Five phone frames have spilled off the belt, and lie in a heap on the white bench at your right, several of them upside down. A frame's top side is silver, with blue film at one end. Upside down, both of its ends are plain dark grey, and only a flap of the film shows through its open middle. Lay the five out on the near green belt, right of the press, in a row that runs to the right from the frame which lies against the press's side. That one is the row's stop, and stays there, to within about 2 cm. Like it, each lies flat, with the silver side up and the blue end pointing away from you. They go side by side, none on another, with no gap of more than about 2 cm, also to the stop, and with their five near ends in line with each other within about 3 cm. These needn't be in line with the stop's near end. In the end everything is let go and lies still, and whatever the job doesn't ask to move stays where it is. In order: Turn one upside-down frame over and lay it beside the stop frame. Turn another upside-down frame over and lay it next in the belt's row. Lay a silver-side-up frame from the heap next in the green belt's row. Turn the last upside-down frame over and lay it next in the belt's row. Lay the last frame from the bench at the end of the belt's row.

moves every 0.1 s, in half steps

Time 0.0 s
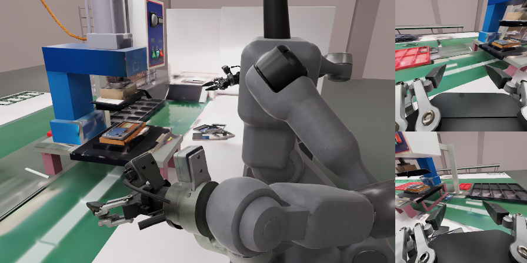C521 R507578584404523483482499598089e650548542 L457581364420527554556502583088e594588360

R486514487501490498500
R469526476501480498500
R464532473501474498500
R467532475501474498500
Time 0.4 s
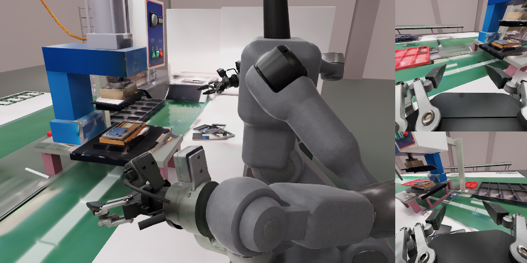C521 R502583579408524470469498595088e645548551 L457581364420527554556502583088e594588360

R471530481501474498500
R473526482501474498500
R476524485502476496500
R480524487502476496500
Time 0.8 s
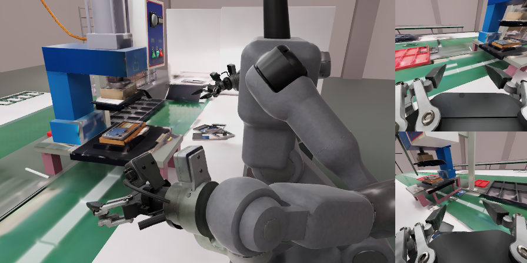C521 R497588575415526454452499588088e637548564 L457581364420527554556502583088e594588360

R483522488502474496500
R482522490501476498500
R483518493501476498500
R486520492502476496500
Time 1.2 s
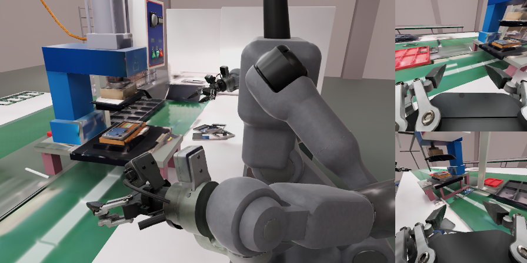C521 R494592573425528440437499577088e627547575 L457581364420527554556502583088e594588360

R483518493503476497500
R484520491501474498500
R486518492501476498500
R489520495502482496500
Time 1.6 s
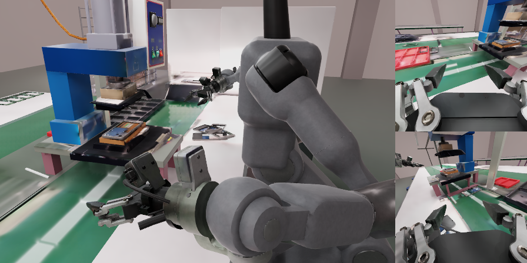C521 R492595570437529428424499565088e615544584 L457581364420527554556502583088e594588360

R491514496501486498500
R494508498501492498500e470478520
R494508498501492498500e468476519
R495512496501488498500
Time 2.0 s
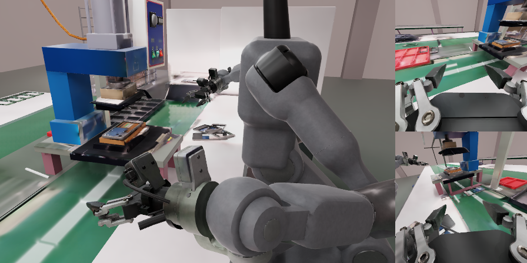C521 R491597569443530423420499560088e608540588 L457581364420527554556502583088e594588360

R495514496502486496500
R494514498502488496500
R496508498501492498500
R500506500
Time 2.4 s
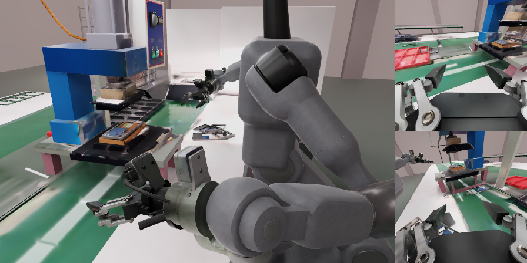C521 R490599569449531420416500554088e601537592 L457581364420527554556502583088e594588360

hold
hold
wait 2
R495502491502498501500e497500501
R487510470506490501500e482494507
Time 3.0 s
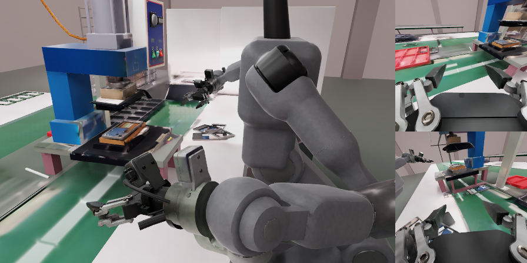C521 R489600568450532420415499553088e599536592 L457581364420527554556502583088e594588360

R477522438513478499500e456484516
R474530410522468499500e435472520
R477534396529460499500e421458522
R490538393535454500500e410442518
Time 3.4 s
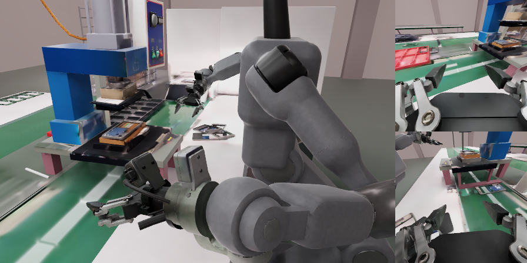C521 R485607552469547417405493532088e587529596 L457581364420527554556502583088e594588360

R507542403541448500500e402422510
R527542427549444504500e402396499
R538528458550446504500e413378484
R555526493551452503500e430372470
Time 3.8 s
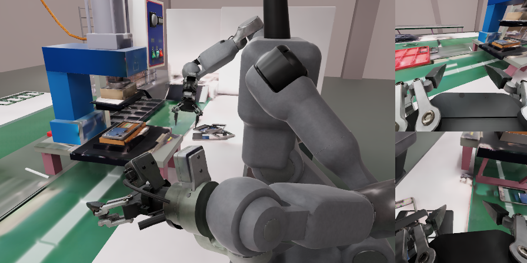C521 R490615540496573432401486491088e569509594 L457581364420527554556502583088e594588360

R564516523550454504500e447366455
R573504549549460504500e466366442
R575490567545466502500e485372435
R575478574539474500500e500386430
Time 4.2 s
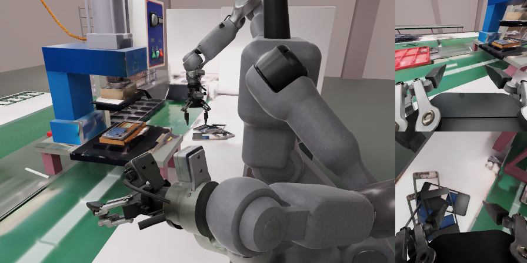C521 R504616551508592461408492461088e563484584 L457581364420527554556502583088e594588360

R568472571533480499500e508402431
R559470560527486499500e514422438
R546474546518492499500e514444452
R528484525511496500500e511468470
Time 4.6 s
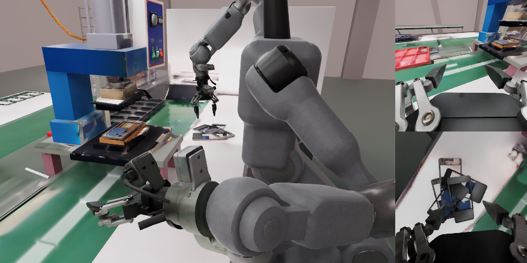C521 R514611563512597478412499452088e564470573 L457581364420527554556502583088e594588360

R513494510e506486487
R504498500
hold
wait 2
R502500494502484501500
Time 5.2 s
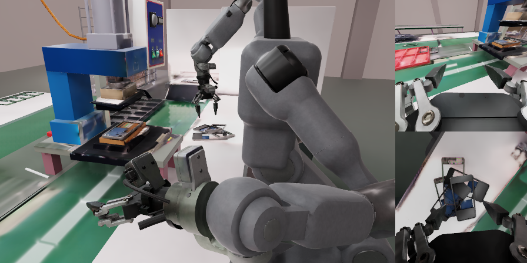C521 R515610564512597480414500450088e566469572 L457581364420527554556502583088e594588360

R505500493505468504500
R502498486501462507500e531518520
R502498481501462507500e534524523
R499496482501464507500
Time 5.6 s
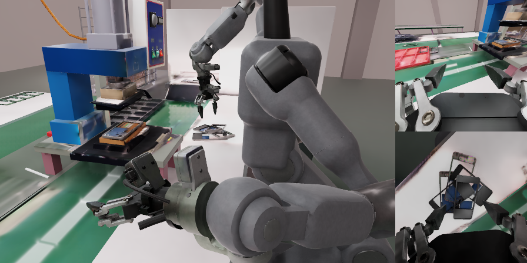C521 R516610563513598487430500429088e570471574 L457581364420527554556502583088e594588360

R502496481499462506500
R501498483499462506500
R501498483499464506500
R500498485499464508500
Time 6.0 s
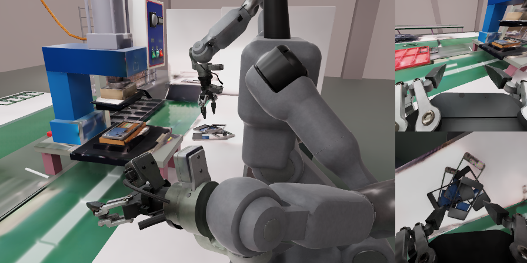C521 R517610562512599492452499412088e574473576 L457581364420527554556502583088e594588360

R500498485499462508500
R501498483497464507500e459436443
R516498494502464501500
R514500497502464501500
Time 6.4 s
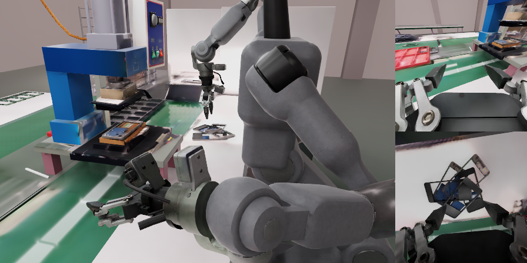C521 R517609559508599494478496402088e571467570 L457581364420527554556502583088e594588360

R508500491498462504500e489478476
R509500493498464504500
R509502493499464502500
R506500487497464503500e502496494
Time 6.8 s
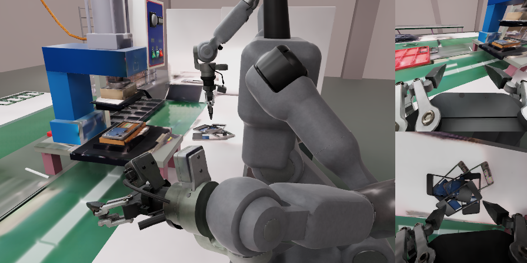C521 R518609559507600496507495400088e572465569 L457581364420527554556502583088e594588360

R504500486497464503500e498492490
R503500493497464503500
R503500493497464503500
R502502490497464503500e478480475
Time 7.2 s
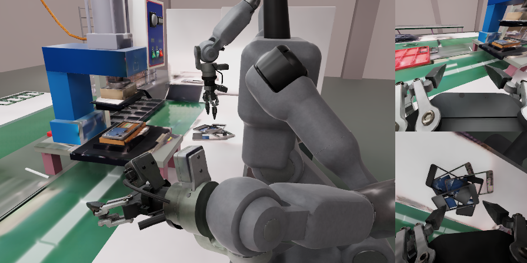C521 R518609557506600495534494406088e572465568 L457581364420527554556502583088e594588360

R503502488496464500500e459466458
R512502497500462496500
R507502494499464497500
R504502491498464499500e461476464
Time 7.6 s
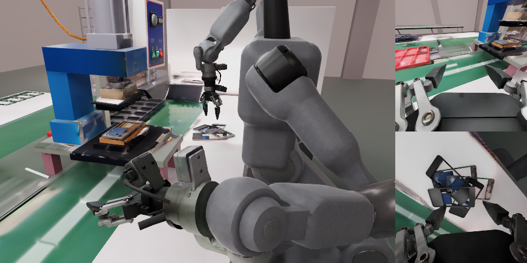C521 R518609556507600496558492419088e567461563 L457581364420527554556502583088e594588360

R504502491498462499500e457474458
R512504498502462496500
R507504494499464497500
R504504491499462497500
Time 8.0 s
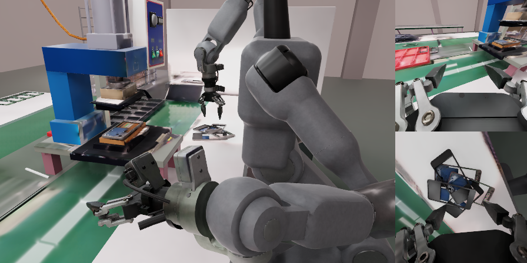C521 R519610555509600498578492438088e561458558 L457581364420527554556502583088e594588360

R504504491500462496500
R505504489500462496500
R504504491502462496500
R506504492502462496500
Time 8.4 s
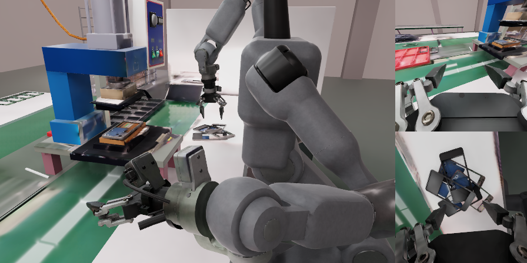C521 R520610554512599502592490462088e557457556 L457581364420527554556502583088e594588360

R507504490502462496500
R507504490502464496500
R505506489502462496500
R504506491503462497500e474492475
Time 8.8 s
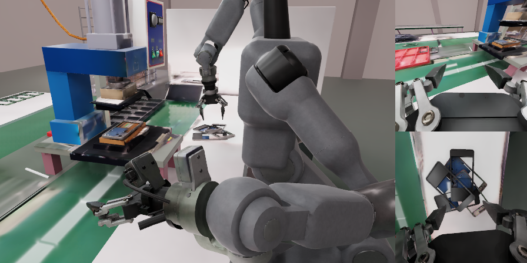C521 R520611553512599508599489489088e554456553 L457581364420527554556502583088e594588360

R504506491503462497500e475490472
R506504492503462497500
R507506490503462497500
R507506490505462498500
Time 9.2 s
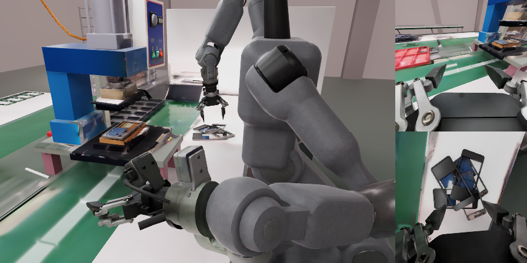C521 R521612552510598514598487516088e550454548 L457581364420527554556502583088e594588360

R507506490505462498500
R507506490503462499500
R507506490503462499500
R507506490504464500500
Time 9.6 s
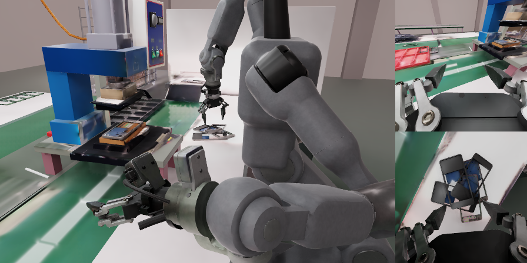C521 R521613551506598520590486542088e547453545 L457581364420527554556502583088e594588360

R507506488504464500500
R506504492503478499500
R504502495501494498500
hold
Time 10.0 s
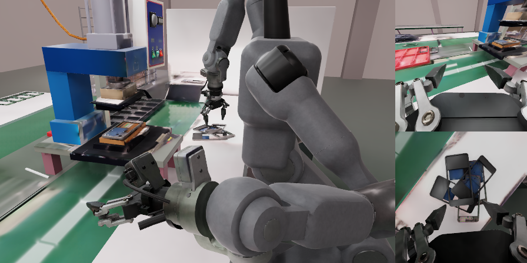C521 R522614550503597522584485553088e545454543 L457581364420527554556502583088e594588360

hold
hold
R499530497
R497560497502500501500
R503548493
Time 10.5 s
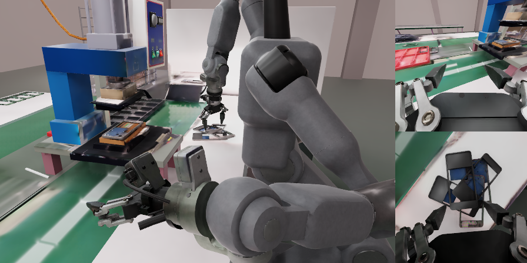C521 R521620550503597524584485552088e537457545 L457581364420527554556502583088e594588360

R508530492e452522495
R499526497e458518491
R501516503
R502506501
